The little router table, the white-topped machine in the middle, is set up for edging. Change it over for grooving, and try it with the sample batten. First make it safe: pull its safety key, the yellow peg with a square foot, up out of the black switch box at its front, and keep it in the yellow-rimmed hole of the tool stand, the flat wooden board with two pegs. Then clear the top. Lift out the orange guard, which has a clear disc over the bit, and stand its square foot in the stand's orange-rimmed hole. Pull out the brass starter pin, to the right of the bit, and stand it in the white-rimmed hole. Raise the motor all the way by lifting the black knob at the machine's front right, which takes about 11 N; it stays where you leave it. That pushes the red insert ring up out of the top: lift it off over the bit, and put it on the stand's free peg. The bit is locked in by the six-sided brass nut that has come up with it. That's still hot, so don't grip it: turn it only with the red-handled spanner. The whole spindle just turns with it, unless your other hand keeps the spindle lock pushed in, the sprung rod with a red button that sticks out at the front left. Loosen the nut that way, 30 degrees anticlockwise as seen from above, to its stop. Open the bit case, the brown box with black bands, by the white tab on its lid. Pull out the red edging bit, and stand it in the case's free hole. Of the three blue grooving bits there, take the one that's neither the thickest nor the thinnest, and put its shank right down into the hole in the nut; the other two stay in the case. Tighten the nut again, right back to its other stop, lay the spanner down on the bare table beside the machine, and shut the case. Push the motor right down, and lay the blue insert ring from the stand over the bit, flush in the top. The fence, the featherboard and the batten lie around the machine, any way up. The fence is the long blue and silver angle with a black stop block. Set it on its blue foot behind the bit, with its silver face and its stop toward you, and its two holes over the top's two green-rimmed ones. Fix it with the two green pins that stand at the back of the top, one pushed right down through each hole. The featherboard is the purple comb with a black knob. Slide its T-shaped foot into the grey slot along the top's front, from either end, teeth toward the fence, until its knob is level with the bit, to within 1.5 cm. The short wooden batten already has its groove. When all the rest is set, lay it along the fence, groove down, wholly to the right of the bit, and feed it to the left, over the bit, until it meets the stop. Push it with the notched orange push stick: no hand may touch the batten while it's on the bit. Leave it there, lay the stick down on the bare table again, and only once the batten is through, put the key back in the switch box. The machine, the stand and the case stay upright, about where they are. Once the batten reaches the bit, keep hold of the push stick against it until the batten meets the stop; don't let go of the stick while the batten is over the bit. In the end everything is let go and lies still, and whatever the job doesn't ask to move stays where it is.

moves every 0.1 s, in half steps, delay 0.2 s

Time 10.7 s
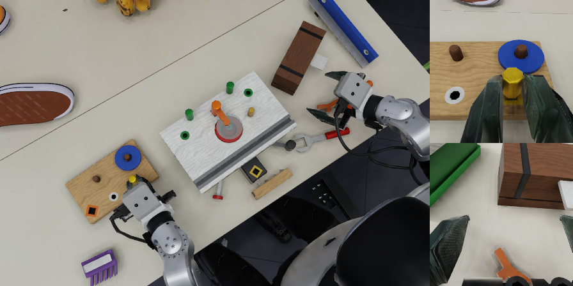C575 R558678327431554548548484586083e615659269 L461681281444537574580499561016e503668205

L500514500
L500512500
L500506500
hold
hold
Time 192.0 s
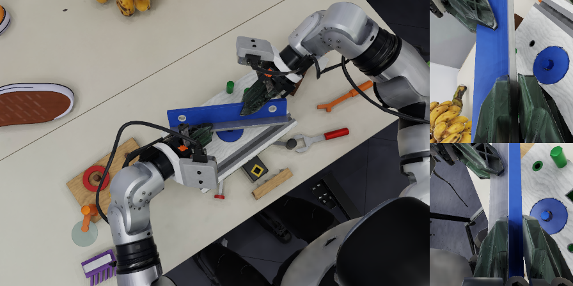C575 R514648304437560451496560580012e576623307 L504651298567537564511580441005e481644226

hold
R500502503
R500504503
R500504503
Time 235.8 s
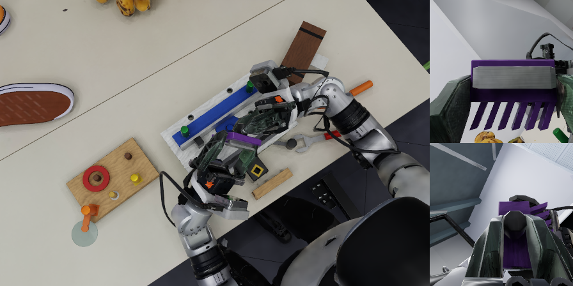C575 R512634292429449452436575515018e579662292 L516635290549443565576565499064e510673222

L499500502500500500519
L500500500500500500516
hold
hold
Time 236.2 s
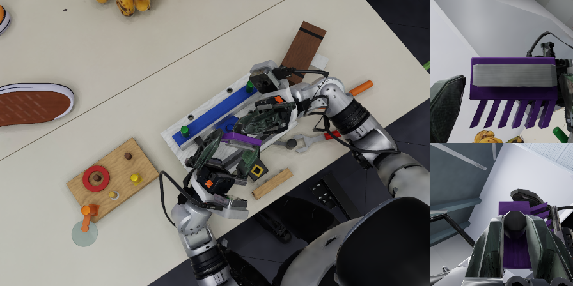C575 R512634291429449451436575515018e579662292 L516635290549443566577564498080e509673222

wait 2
L487514483
L476528468
L472546457489502502500
L474552454479504502500
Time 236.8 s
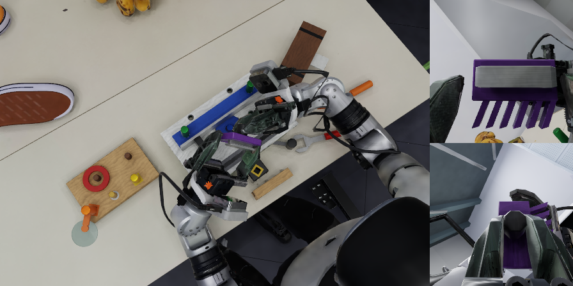C575 R512634292429449452436575515018e579662292 L515636289549442565577564499081e509673221

L489550465468506504500
L503542475463508503500
L513538485458508504500
Re490506493 L515538486455508504500
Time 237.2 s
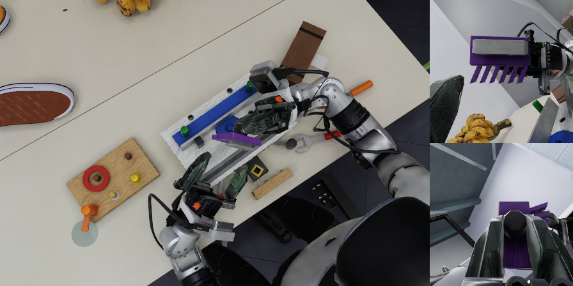C575 R512634292429449452436575515018e579662292 L511645282552453571575565488081e506671211

R522498504514500498490e508498503 L515538486454508506460
R543498509528502498490 L515540486453508503460
R561496512541502498490 L512540487453508503465
R563494506543498499490 L512542487453508503484
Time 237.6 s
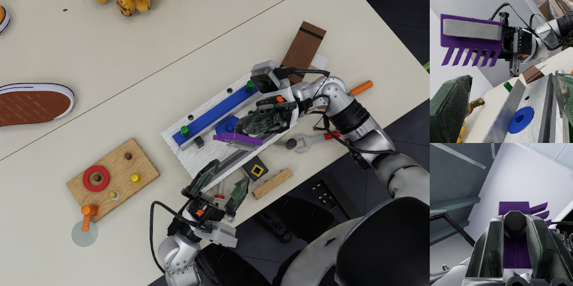C575 R514634292428452450437576518018e580662292 L514651279557475578572561468059e503668202

R564496507543498499490 L511542485453508503494
R563498509543498499490 L512542484453508503500
R559504511546498498490 L512542484453506503500
R554508514546500498490 L512542484452506505500
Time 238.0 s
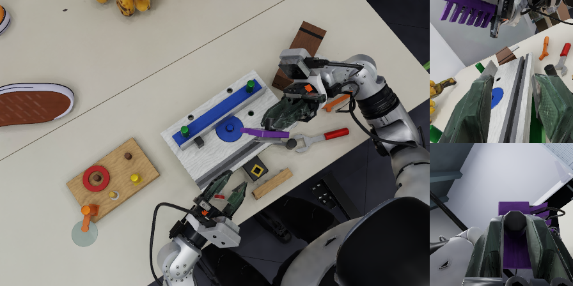C575 R525634294428468439439570536018e589656297 L516658277561498579569551448033e500663197

R547518517546500498490 L510544483452506505500
R542526520544500497490 L510544483452506505500
R537534524546498498490 L510542483452506505500
R534538527546500498490 L508542481452506505500
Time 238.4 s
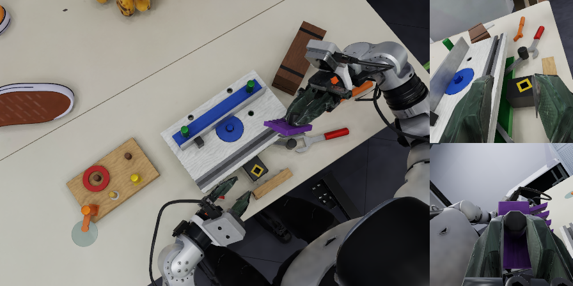C575 R534636296428486432439560553018e597649298 L519664274565521573565536433033e495657195

R531546532546500498490e534454500 L510544480452506505500
R529548531547500497490 L508544479450506504500
R525550533544500500490 L508546479450506504500
R522550531543498502490 L506546477449506505500
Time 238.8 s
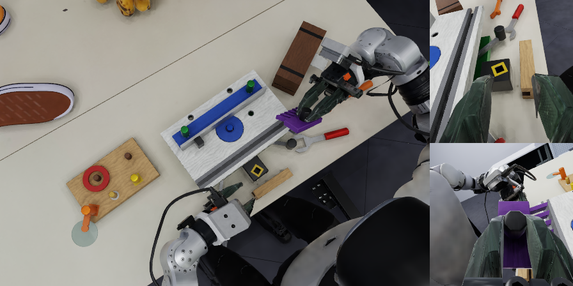C575 R541643301428508431441545567018e602643299 L521671272567541562560519422033e490653198

R520552534543500502490 L503534482465502504500
R520552537544500500490 L497520488482500502500
R513536527530502499490 L492508494494498501500
R513532527528502498490 L491504499
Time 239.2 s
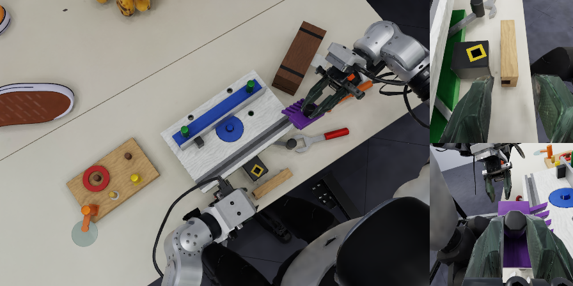C575 R544652305429526434440527575018e605636299 L524676269569555548556501417033e486651203

R513528527528502498490 L490504500
R513532529531502498490 L490504500
R511522523521502498490 L489502502
R509518519517502500490e503488500 L492500501
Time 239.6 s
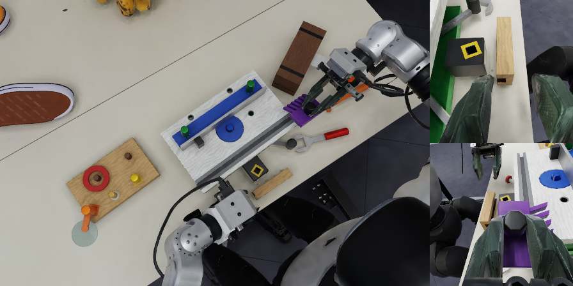C575 R547658308430537438439515578018e605636299 L524677268569555547556500417033e486651203

R507516517517504500490e503486500 L494500501
R507514517514504501490
R505510516513502502490
R507510517514502501490
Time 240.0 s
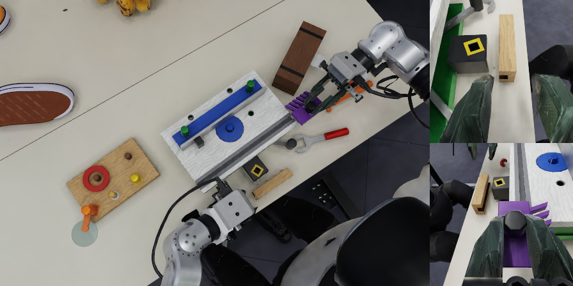C575 R548662310431544442439508579018e605635299 L523677268569555547557500418033e486651202

R507512517514502501490
R505512516513504499490
R505506514510504500490e502490501
R503502510507504500490e502488501
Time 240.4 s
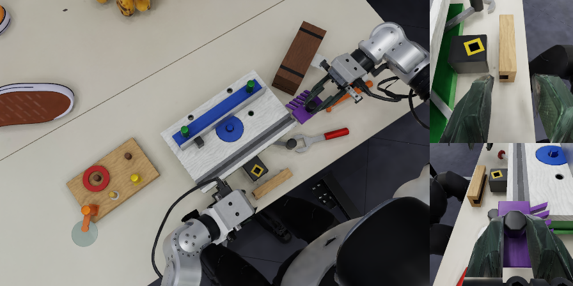C575 R549665312432548445438502579018e605635298 L523677268569555547557500418033e486651202

R501496508
R500494507
R499492509
R500490510
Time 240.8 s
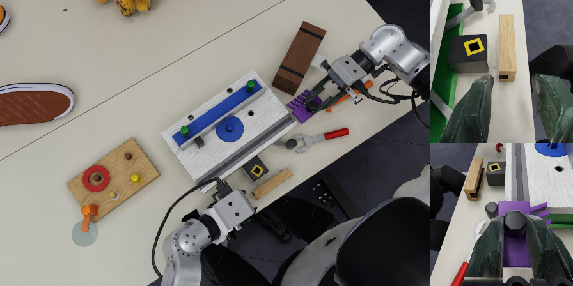C575 R549666312432549446439502579018e606635298 L523677268569555547557500418033e486651202

R500492507
R499494504
R499496504
hold
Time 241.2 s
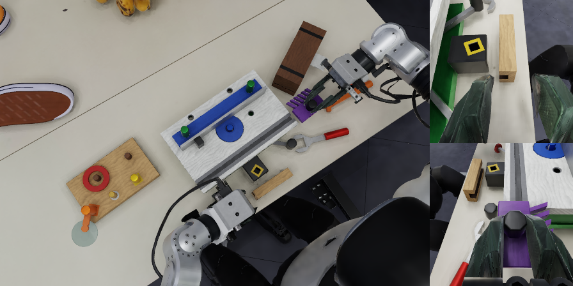C575 R549665313431549447439501579018e606634298 L523677268569555547557500418033e486651202

hold
hold
hold
R494504501
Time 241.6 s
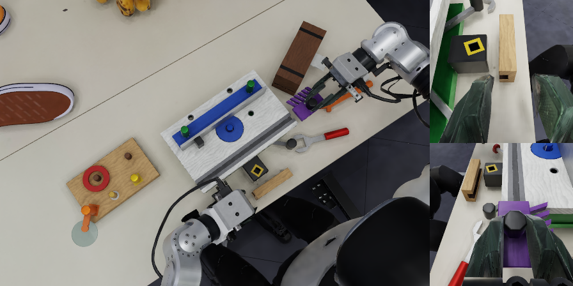C575 R549665313431549448440500580018e606634299 L523677268568555547557500418033e486651202

R490508503
R493508503
R499512502
R501512498
R500512497
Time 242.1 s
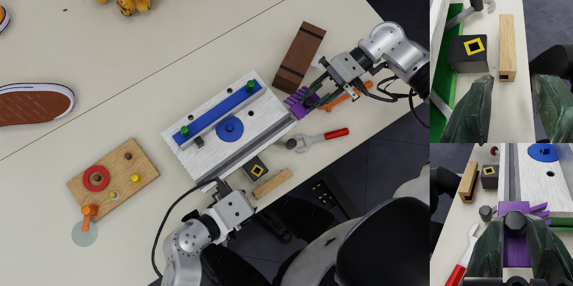C575 R548665314430548448440499580018e605635299 L523677268568555547557500418033e486651202

R500510497
R500510497
R501510498e499492502
R501508498e499492502
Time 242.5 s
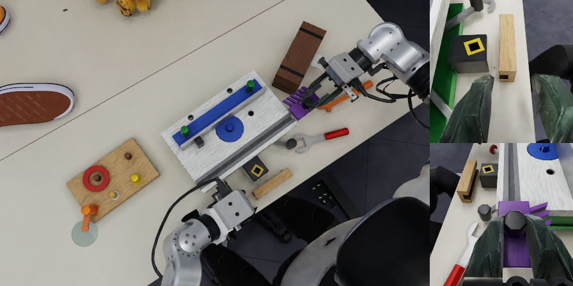C575 R548666314430549448440499580018e604635299 L523677268568555547557500418033e486651202

R501504498
R504506498
R501502498
hold
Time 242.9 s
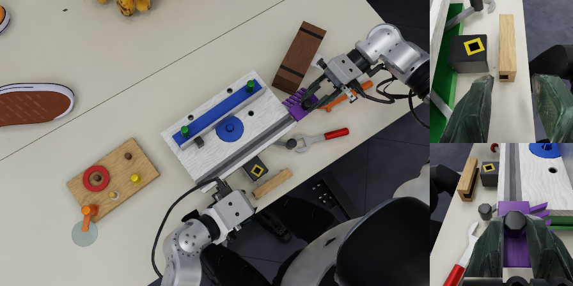C575 R548667313431549447439500580018e604635299 L523677268568555547557500418033e486651202

hold
hold
hold
hold
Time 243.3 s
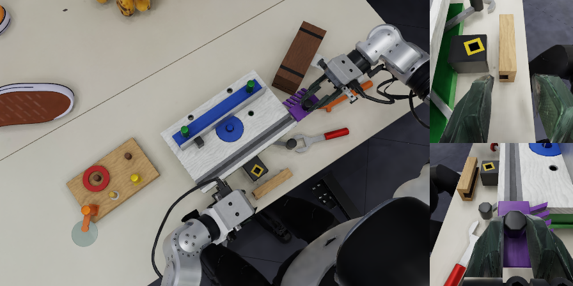C575 R548667313431549448440500580018e604635299 L523677268568555547557500418033e486651202

R498498499
R498496499
R497498498
R495500496
R495502496
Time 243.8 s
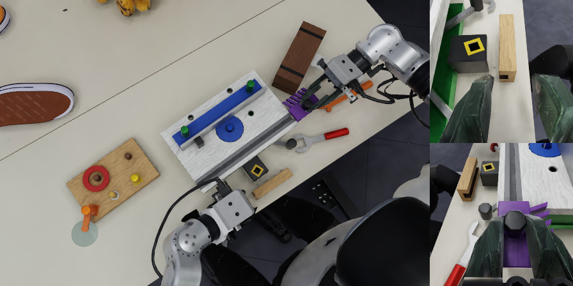C575 R548667313431549448440500580018e604634299 L523677268568555547557500418033e486651202

R497504498
R497506498
R497506498
R494506495
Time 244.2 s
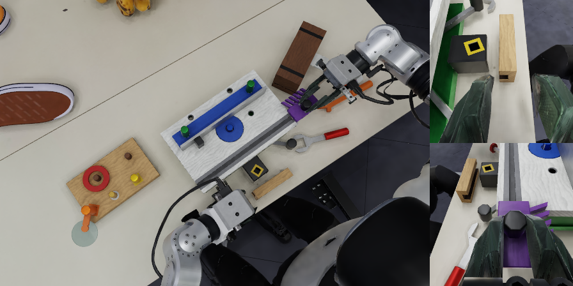C575 R547667313430549448440500580018e604634299 L523677268568555547557500418033e486651202

R493504493
R491504491e499490502
R491504491e498488503
R490502493
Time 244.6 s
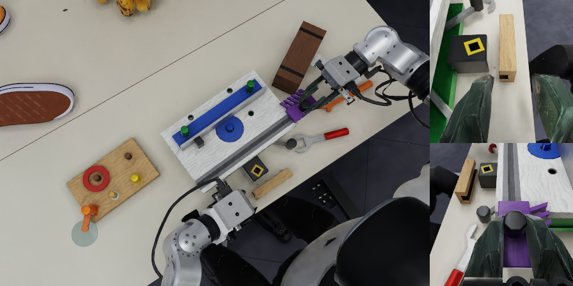C575 R546667313430549448440500580018e604634299 L523677268568555547557500418033e486651202

R491502491
R495502494
R498502496
hold
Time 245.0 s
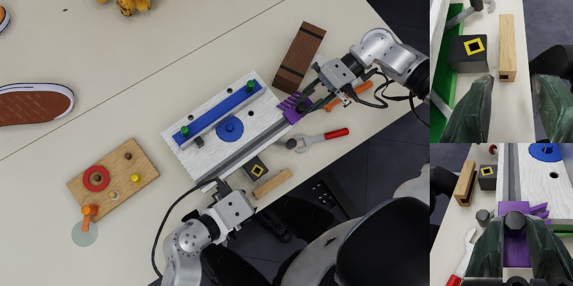C575 R545667312430549448440499580018e604633300 L523677268568555547557500418033e486651202

hold
hold
R495502496
R493502493
R490502490
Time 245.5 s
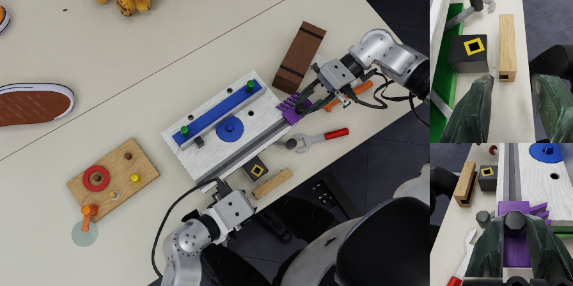C575 R544667311430549448440500580018e604633300 L523677268568555547557500418033e486651202

R488500489
R488500489503500500490
R488500489
R487502488
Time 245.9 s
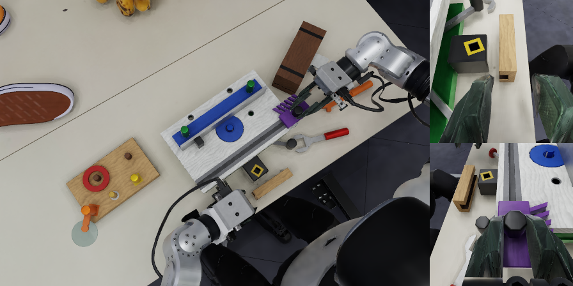C575 R542667310430549448440500580018e604632300 L523677268568555547557500418033e486651202

R483502485
R482502484
R482502484
R480502483
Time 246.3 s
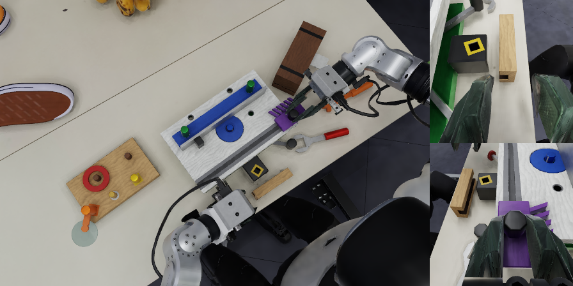C575 R540667308430550449441499581018e604632300 L523677268568555547557500418033e486651202

R480502483
R470502476
R462502470
R457502467
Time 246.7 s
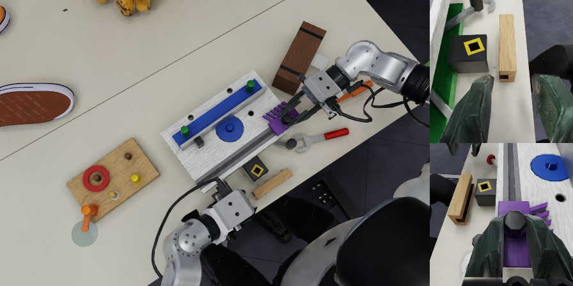C575 R537667305430550449441499581018e603632300 L523677268568555547557500418033e486651202

R459502465
R457502464
R457502464
R459502468
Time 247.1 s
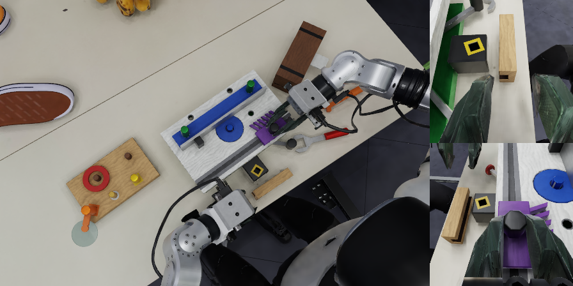C575 R530667300430550449441499581018e601633301 L523677268568555547557500418033e486651202

R466502473
R472502477
R483502485
R485500487
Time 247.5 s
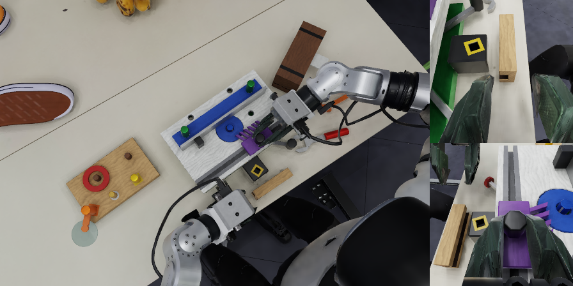C575 R523667295430550449441500581018e598634303 L523677268568555547557500418033e486651202

R485500487
R483502485
R485502487
R485502487
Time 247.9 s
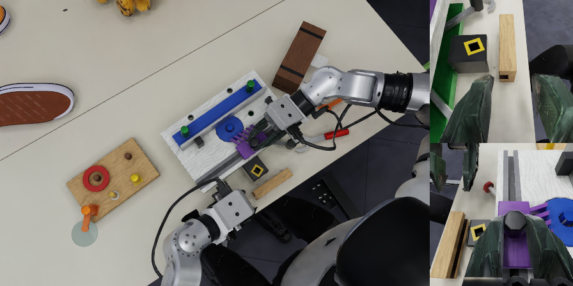C575 R520667293430550449441499581018e596635303 L523677268568555547557500418033e486651202

R485500487
R490502490
R493500493
R496500495
